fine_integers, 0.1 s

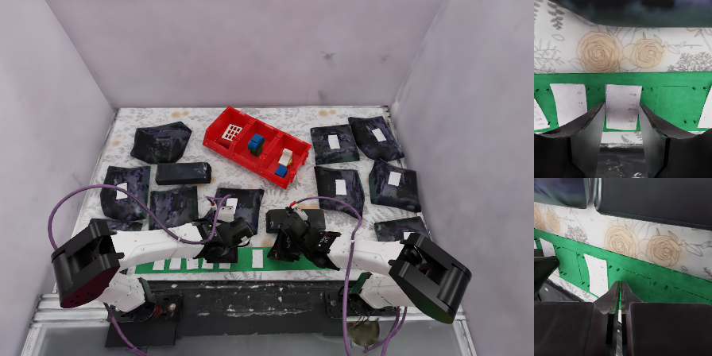R 147 -54 18, 34 54 -77, -1 -82 -58, 0. L 140 87 19, 33 0 -94, -1 -100 0, 36. Camera -126 -34 912, 52 -1 -85, -2 -100 0
14705,-5358,1760,-24965,1445,-4327,0,13990,8743,1857,30956,-91,5320,3647

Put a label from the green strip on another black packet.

14328,-5847,1185,-25264,1443,-4146,0,14400,9075,7330,31043,-114,5214,2704
